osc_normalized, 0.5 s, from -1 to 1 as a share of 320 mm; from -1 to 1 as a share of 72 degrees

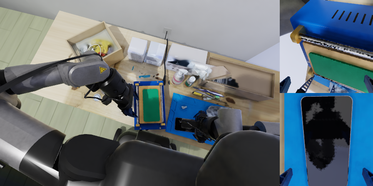R 187 -163 64, 0 0 -100, 99 13 0, 85. L 191 156 168, -26 -53 -81, 89 19 -42, 89. Camera 127 127 769, 21 5 -98, 27 -96 1

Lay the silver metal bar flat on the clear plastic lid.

[0.000, 0.000, 0.000, 0.000, 0.000, 0.000, -0.70, 0.158, 0.192, 0.012, 0.213, -0.258, -0.143, -0.79]
